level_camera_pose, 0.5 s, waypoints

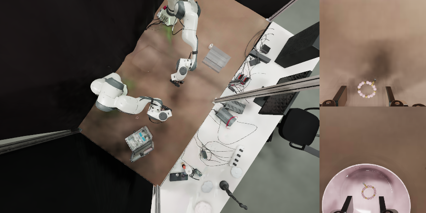R 23 1234 -48, -1 100 1, 87 1 -48, 37. L 203 1277 343, 0 100 1, -80 -1 60, 55. Camera 1294, 0 100 3, 100 0 0
R506808238499600501587501452037 L551819336500600501420499560055

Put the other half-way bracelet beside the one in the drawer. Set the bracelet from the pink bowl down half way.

R506818238500600500587500451037 L551821336500600500420500560014
